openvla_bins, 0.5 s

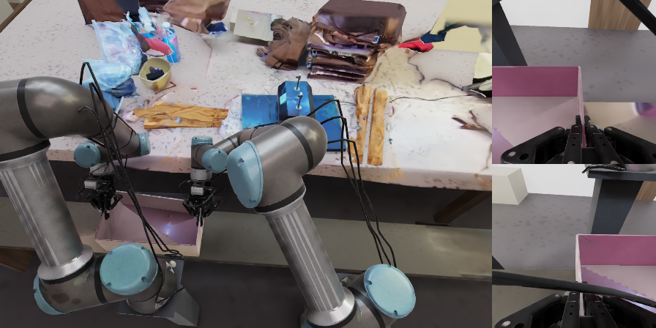R -172 219 1097, -6 97 23, -100 -7 1, 6. L -527 193 1103, -6 96 27, -100 -6 1, 6. Camera 1158, 1 -55 -84

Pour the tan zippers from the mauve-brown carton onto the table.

127 132 133 128 128 128 1 127 132 134 128 128 128 0
